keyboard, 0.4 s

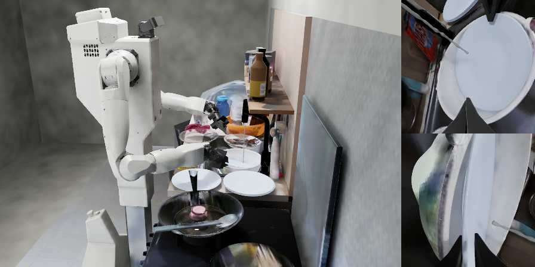R 141 831 1800, 53 59 61, 38 -81 45, 11. L 144 734 2030, 35 45 -82, -77 64 3, 0. Camera 1010, 0 34 94, 100 0 0

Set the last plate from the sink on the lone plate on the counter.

R> a1 r4 s2 i1 l1 x11
